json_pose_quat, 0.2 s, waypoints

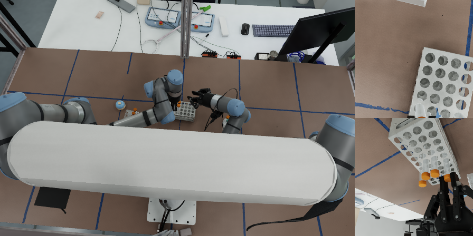R 504 -63 271, 49 68 -55, -82 58 0, 36. L 493 36 136, -3 3 -100, 99 11 -2, 21. Camera -151 -27 1394, 42 3 -91, 7 -100 0
{"right": {"position": [0.504, -0.063, 0.271], "rotation": [0.424, -0.404, 0.781, 0.217], "gripper": 0.036}, "left": {"position": [0.493, 0.036, 0.136], "rotation": [0.021, -0.667, -0.745, -0.005], "gripper": 0.021}}

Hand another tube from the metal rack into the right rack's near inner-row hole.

{"right": {"rotation": [0.426, -0.403, 0.780, 0.219]}, "left": {"position": [0.493, 0.037, 0.173], "rotation": [0.019, -0.671, -0.741, -0.004], "gripper": 0.000}}
